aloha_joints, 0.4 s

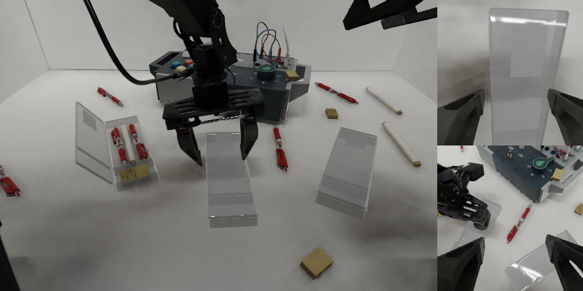R joints 30 -53 63 3 33 2, 211 -163 255, 60 41 -69, 49 -87 -9, 68. L joints -46 23 28 -7 34 -44, 246 7 38, 0 -13 -99, 6 -99 13, 67. Camera -104 13 312, 81 0 -59, -1 -100 0
[-0.806, 0.401, 0.481, -0.126, 0.594, -0.773, 0.98, 0.525, -0.934, 1.107, 0.046, 0.584, 0.034, 1.00]

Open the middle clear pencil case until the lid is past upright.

[-0.824, 0.397, 0.482, -0.122, 0.590, -0.796, 1.00, 0.525, -0.934, 1.107, 0.046, 0.584, 0.034, 1.00]
